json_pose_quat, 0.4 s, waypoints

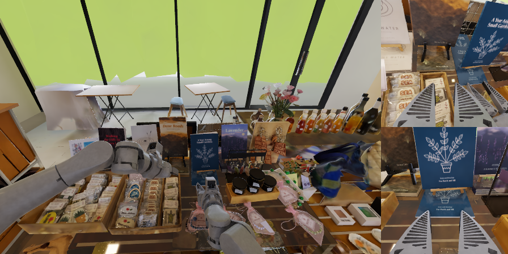R 588 -56 17, 87 1 -50, 2 -100 0, 70. L 571 113 119, 55 -27 -79, -14 -96 24, 45. Base. Camera 48 24 675, 87 0 -50, 0 -100 0
{"right": {"position": [0.588, -0.056, 0.017], "rotation": [0.004, -0.866, -0.008, -0.500], "gripper": 0.070}, "left": {"position": [0.571, 0.113, 0.119], "rotation": [0.136, 0.945, -0.030, 0.296], "gripper": 0.045}, "base": [0.000, 0.000, 0.000]}

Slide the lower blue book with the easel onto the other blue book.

{"right": {"position": [0.603, -0.055, 0.016], "gripper": 0.071}, "left": {"rotation": [0.135, 0.945, -0.029, 0.297], "gripper": 0.046}}
